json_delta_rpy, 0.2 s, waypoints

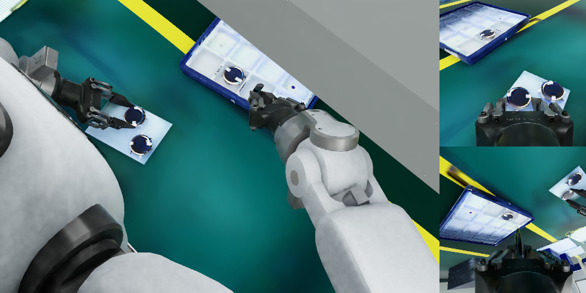R 397 -12 196, 34 72 -61, -80 56 21, 13. L 264 202 14, 55 -50 -67, -68 -74 0, 45. Camera 15 -307 985, 31 31 -90, 71 -70 0

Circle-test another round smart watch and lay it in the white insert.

{"right": {"position": {"x": 0.2, "y": -0.1, "z": 0.1}, "rotation": {"roll": 0.0, "pitch": 0.1, "yaw": 0.1}, "grip": 0.00}, "left": {"position": {"x": 0.0, "y": -2.1, "z": 7.8}, "grip": 0.30}}
